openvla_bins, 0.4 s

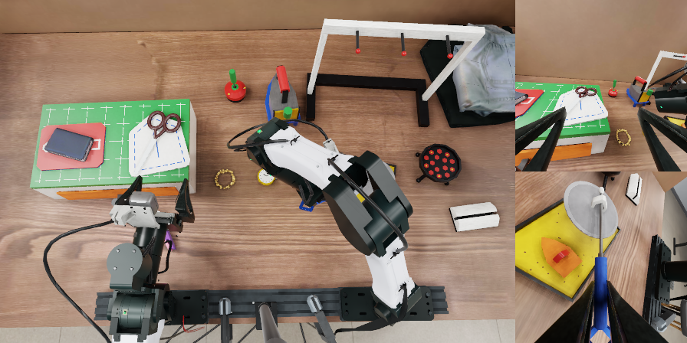R 165 51 855, 67 36 65, 33 63 -70, 16. L -192 24 739, 11 -92 37, 99 6 -16, 95. Camera 903, 0 -32 -95

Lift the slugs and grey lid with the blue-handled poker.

171 114 102 155 110 124 0 128 128 128 128 128 128 255
